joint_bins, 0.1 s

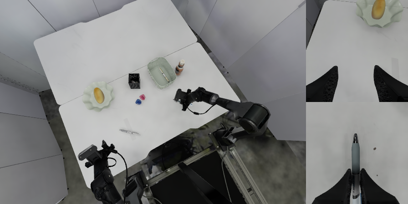R joints 19 103 -54 8 37 -33, 308 -177 61, 13 14 -98, 72 -69 -1, 10. L joints 14 56 -39 -4 35 6, 265 367 221, 64 12 -76, 19 -98 0, 50. Camera 204 111 924, 21 -12 -97, -43 -90 2

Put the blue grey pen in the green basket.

127 129 121 129 133 132 0 128 128 128 128 128 128 129
